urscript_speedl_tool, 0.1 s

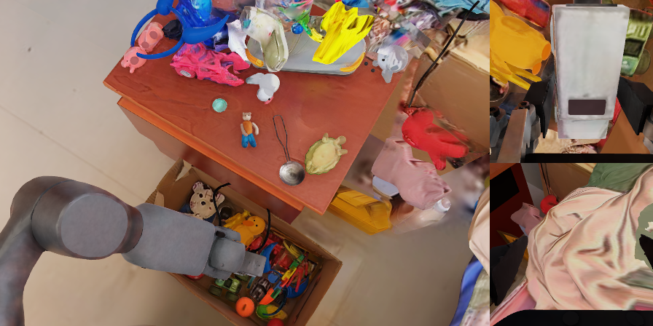R 555 535 -48, -7 59 81, 100 -2 10, 92. L -49 1135 49, -1 100 0, -29 0 -96, 51. Camera 1254, 0 96 27, 100 0 0

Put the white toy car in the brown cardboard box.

speedl(in_tool([0.000, 0.000, 0.000, 0.00, 0.00, 0.00]), a=5) # right
rq_move(0) # right
speedl(in_tool([-0.002, 0.019, 0.079, -0.02, 0.00, -0.07]), a=5) # left
rq_move(57) # left
